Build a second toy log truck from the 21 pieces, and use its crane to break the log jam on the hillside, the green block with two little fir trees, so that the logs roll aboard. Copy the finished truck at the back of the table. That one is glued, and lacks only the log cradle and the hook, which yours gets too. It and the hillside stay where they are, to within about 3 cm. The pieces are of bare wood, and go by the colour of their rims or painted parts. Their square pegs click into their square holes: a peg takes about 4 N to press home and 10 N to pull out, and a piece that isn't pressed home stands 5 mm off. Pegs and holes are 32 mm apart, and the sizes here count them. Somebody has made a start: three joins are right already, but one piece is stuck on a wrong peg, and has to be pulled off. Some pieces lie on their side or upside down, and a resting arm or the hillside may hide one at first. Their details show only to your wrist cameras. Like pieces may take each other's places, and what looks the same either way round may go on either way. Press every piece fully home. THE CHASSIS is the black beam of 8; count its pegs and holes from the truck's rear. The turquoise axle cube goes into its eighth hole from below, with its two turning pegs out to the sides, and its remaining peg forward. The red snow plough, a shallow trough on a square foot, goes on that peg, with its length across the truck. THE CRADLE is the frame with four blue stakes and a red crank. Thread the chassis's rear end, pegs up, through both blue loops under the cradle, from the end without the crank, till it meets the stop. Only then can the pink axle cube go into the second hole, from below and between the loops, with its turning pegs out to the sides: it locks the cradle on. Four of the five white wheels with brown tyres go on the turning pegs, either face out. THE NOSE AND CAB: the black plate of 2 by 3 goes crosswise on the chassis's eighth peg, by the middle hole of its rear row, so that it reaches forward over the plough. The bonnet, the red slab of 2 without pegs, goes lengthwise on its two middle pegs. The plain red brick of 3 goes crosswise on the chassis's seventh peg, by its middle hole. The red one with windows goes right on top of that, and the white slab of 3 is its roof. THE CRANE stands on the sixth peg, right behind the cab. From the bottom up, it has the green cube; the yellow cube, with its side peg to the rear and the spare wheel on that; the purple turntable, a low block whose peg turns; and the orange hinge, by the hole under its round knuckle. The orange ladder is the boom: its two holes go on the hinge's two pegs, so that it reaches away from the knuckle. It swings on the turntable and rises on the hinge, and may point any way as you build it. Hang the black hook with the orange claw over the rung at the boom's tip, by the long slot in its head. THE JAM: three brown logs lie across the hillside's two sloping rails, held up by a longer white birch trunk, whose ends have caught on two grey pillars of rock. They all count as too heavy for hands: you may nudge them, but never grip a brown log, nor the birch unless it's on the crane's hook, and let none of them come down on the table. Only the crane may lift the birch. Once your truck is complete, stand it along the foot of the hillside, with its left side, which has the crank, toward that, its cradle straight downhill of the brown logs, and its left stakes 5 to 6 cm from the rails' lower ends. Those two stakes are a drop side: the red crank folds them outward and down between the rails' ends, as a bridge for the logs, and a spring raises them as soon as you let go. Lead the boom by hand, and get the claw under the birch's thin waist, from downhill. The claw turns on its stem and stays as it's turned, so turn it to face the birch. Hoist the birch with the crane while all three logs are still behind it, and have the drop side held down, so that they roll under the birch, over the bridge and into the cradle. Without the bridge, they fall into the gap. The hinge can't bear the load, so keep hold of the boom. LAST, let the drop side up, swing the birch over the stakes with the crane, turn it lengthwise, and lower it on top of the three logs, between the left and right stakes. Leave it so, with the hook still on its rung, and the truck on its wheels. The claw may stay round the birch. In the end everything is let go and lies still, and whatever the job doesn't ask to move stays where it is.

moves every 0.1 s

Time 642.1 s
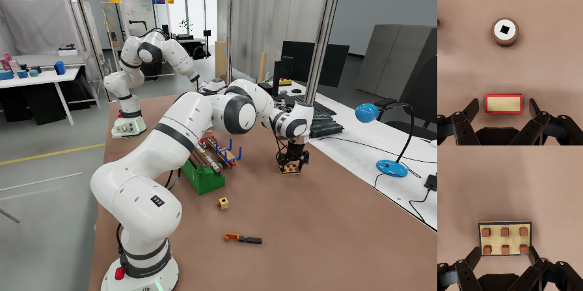C533 R592680463501600499599499513087e503570394 L518682580522597513552500415087e415547556

R501501503
R500501502
hold
hold
R498499499
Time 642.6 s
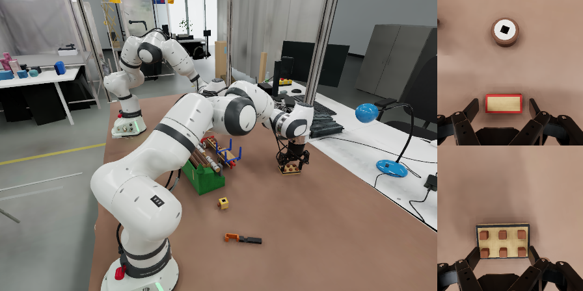C533 R593681464501600500599499513087e503572394 L518682580522597513552500415087e415547556

R498499498
R498499498
R498499498
R497499498
R497499498
R497499498500500502460 L500499500500500500460
R497499498500500502460 L500499500500500500460
R497499498499500501460 L500499500500500500460
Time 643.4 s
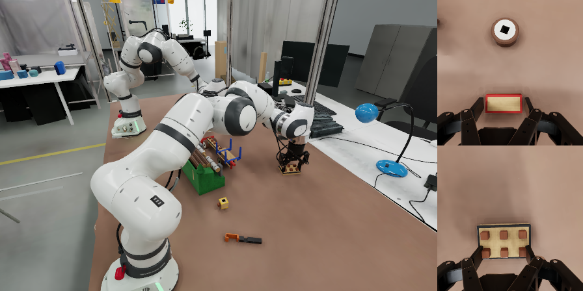C533 R593681464501600500599499513077e503572394 L518682580522597513552500415069e415547556

R498499498499500501460 L500499500500500500460
R497499498499500501460 L500499500500500500460
R497499498499500501460 L499500500500500500460
R497499498 L499500500500500500460
R497499498
R497499498
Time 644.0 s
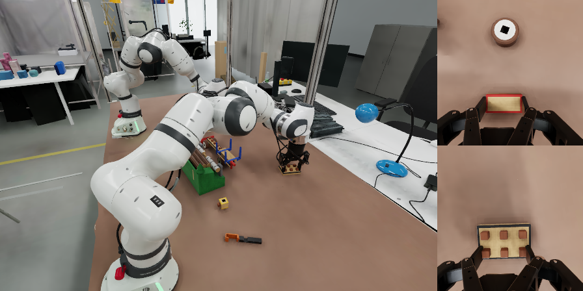C533 R593681464501600500599499513077e503572394 L518682580522597513552500415063e415547556

R498499498
R498499498
R499497499 L499497500
R499494499 L499494500
R500487499 L499487500
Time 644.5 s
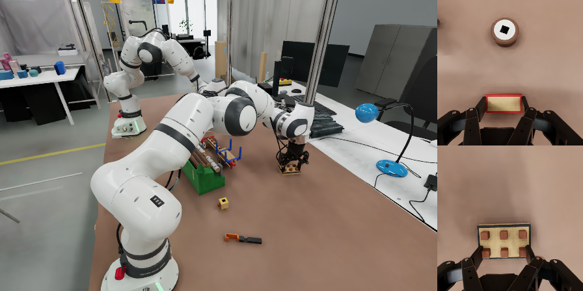C533 R592680464500600500599500513077e503571394 L518682580522597513552500415063e415546555

R500480499 L499480500
R500470498 L499470501
R499462496 L496463501
R499456495 L493460501
R499454493 L491458502
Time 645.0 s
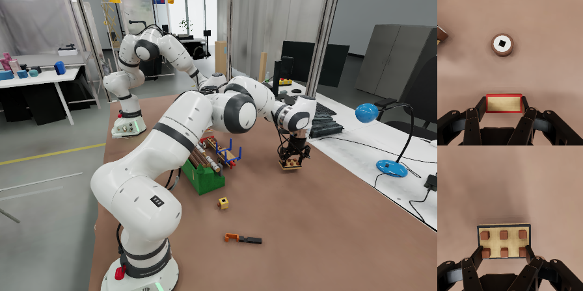C533 R592671465499600501599501513077e503569393 L521672580524596512551498414063e411543555

R499465493 L489470502501499503490
R499478492 L488482502501499503490
R499489491 L487493502501499503490
R499496491 L488499503501499503490
R499497491 L489499504501498503490
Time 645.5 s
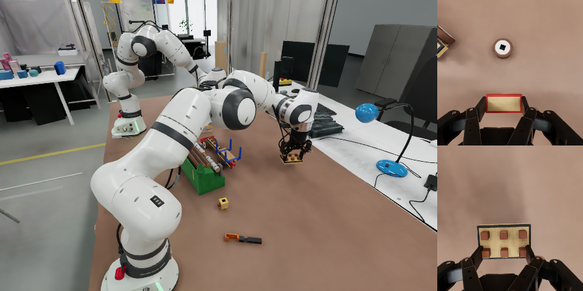C533 R592665465499600502599501513077e502566392 L520667579524596512551498414063e408539556

R499497491 L491498504501499503490
R499497491 L492497504
R499497491 L492497504
R499497491 L492497503
R499497491 L492497503
R499497492 L493497503
R498497493 L494497503
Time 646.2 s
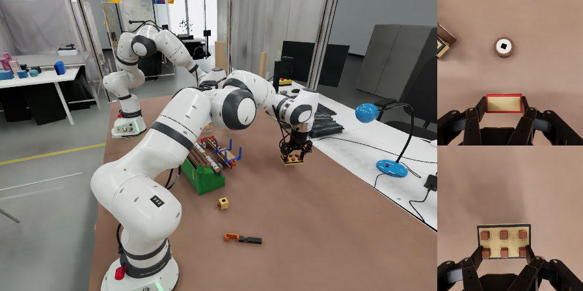C533 R593665464499600501599501513077e502565392 L519667580523597513551499414063e408539557

R497496496 L494498503
R497496497 L495498502
R497496498 L496498501
R497497498 L497498501
R497497498 L497498501
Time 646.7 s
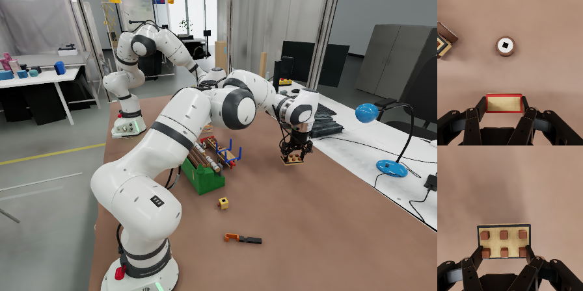C533 R593665464499600500599501513077e502565392 L518666580522597513551500414063e407539557

R497497498 L498499501
R497497498 L498499501
R497497498 L498499501
R497498499 L498499501
R498499499 L498499501
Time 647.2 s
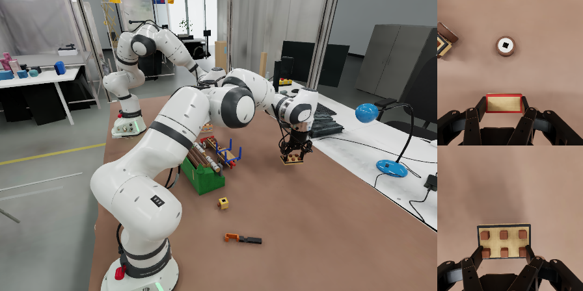C533 R592664463500600500599501513077e501564392 L518666580522597513551500414063e407538557

L498499501
L498499501
hold
hold
hold
